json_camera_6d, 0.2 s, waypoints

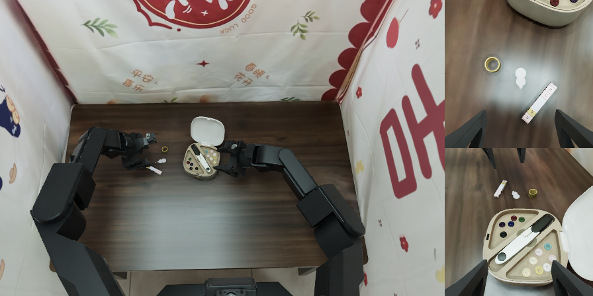R -13 37 1253, -86 4 51, 19 -90 40, 59. L -253 27 1282, 47 25 85, 23 89 -39, 62. Camera 1254, 1 -40 -91
{"right": {"position": [-0.013, 0.037, 1.253], "rotation": [-0.473, -0.441, -0.763, 0.194, -0.896, 0.399], "gripper": 0.059}, "left": {"position": [-0.253, 0.027, 1.282], "rotation": [0.854, -0.375, -0.361, 0.227, 0.892, -0.390], "gripper": 0.062}}

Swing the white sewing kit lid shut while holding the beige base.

{"right": {"position": [0.022, 0.040, 1.291], "rotation": [-0.459, -0.426, -0.780, 0.149, -0.902, 0.405], "gripper": 0.060}, "left": {"position": [-0.191, -0.026, 1.266], "rotation": [0.841, -0.342, -0.420, 0.221, 0.924, -0.311], "gripper": 0.083}}
